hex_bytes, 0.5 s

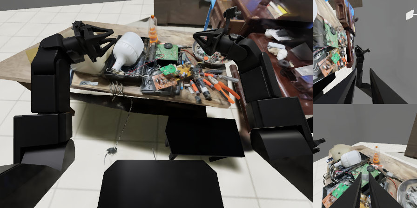R 158 287 472, -76 9 64, 64 14 75, 14. L -144 243 393, 93 -7 37, -2 -99 -13, 28. Base. Camera 475, 0 86 50, 100 0 0

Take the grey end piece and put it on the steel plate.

761B477555C4606896E818147DC7F281A8087E5B39800800800
